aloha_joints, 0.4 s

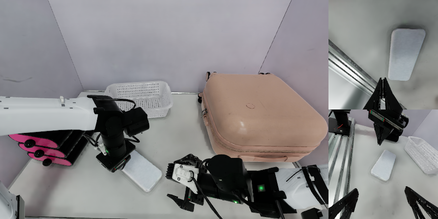R joints 73 83 31 22 7 -17, 132 -31 123, 36 79 -49, 93 -23 30, 91. L joints -55 102 76 -68 0 -108, 173 152 109, -3 4 -100, 80 -59 -5, 0. Camera -88 6 601, 75 0 -66, 2 -100 2
[-0.960, 1.772, 1.332, -1.192, 0.008, -1.893, 0.01, 1.282, 1.443, 0.537, 0.389, 0.121, -0.296, 0.99]

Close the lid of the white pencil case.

[-0.966, 1.831, 1.114, -0.886, 0.009, -1.905, 0.00, 1.282, 1.443, 0.537, 0.389, 0.121, -0.296, 1.00]
